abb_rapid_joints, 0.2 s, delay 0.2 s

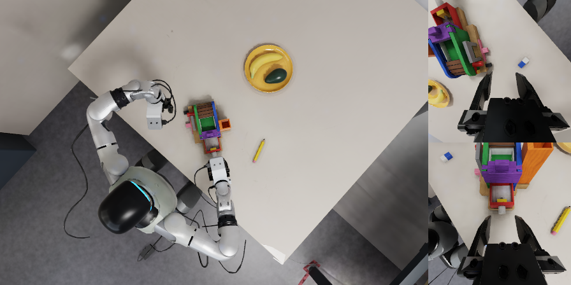R joints -60 -80 84 -29 75 18 5, 255 -87 75, 37 60 -71, 85 -53 0, 48. L joints -66 79 -65 9 -18 -34 -86, 251 183 123, -8 -28 -96, -64 75 -17, 46. Camera 266 -65 1327, 3 3 -100, 71 -70 0
T_ROB_R: MoveAbsJ [-60.3,-80.5,84.3,-28.6,75.1,17.7,5.3], vmax, fine, tool0;
T_ROB_R: g_MoveTo 47.6;
T_ROB_L: MoveAbsJ [-66.2,78.8,-64.9,9.3,-17.6,-34.5,-86.0], vmax, fine, tool0;
T_ROB_L: g_MoveTo 45.9;

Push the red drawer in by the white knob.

T_ROB_R: MoveAbsJ [-60.2,-80.3,84.3,-28.8,75.1,17.3,4.9], vmax, fine, tool0;
T_ROB_R: g_MoveTo 46.6;
T_ROB_L: MoveAbsJ [-67.3,84.8,-73.2,2.3,-3.1,-49.5,-76.8], vmax, fine, tool0;
T_ROB_L: g_MoveTo 45.2;
